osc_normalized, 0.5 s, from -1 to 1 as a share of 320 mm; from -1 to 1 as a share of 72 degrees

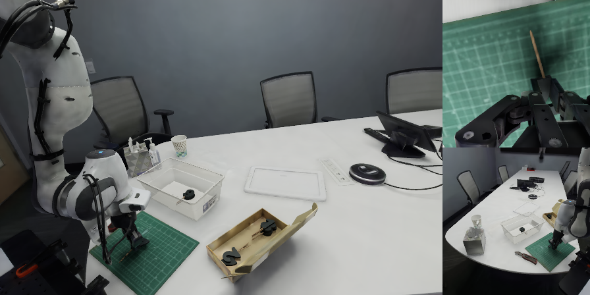R 366 32 38, -1 1 -100, 21 98 1, 18. Camera 125 -531 631, 72 52 -46, 55 -83 -9

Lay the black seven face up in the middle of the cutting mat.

[-0.001, 0.001, -0.005, 0.000, 0.000, 0.000, 1.00]
